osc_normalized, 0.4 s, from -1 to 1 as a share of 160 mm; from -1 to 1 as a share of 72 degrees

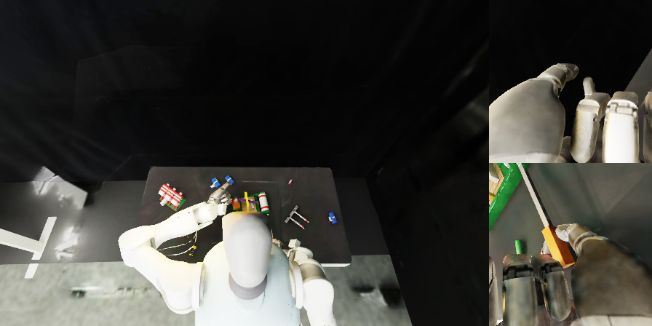R 256 -154 34, 83 11 -54, 13 -99 0, 11, tips -33 -86 198, -30 -102 198, -18 -76 102, 2 -77 94, 20 -85 82. L 510 73 225, 60 -75 27, 33 -7 -94, 16, tips -43 87 193, -42 110 193, -20 77 100, 0 79 94, 18 86 83. Camera -91 25 1366, 54 -2 -84, -2 -100 1

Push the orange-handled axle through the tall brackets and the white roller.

[0.036, 0.008, -0.022, 0.039, -0.008, 0.022, 1.00, 0.000, 0.000, 0.000, 0.000, 0.000, 0.000, 0.000, 0.000, 0.000, 0.000, 0.000, 0.000, 0.000, 0.000, 0.000, 0.000, 0.000, 0.000, 0.000, 0.000, 0.000, 0.61, 0.000, 0.000, 0.000, 0.000, 0.000, 0.000, 0.000, 0.000, 0.000, 0.000, 0.000, 0.000, 0.000, 0.000, 0.000]
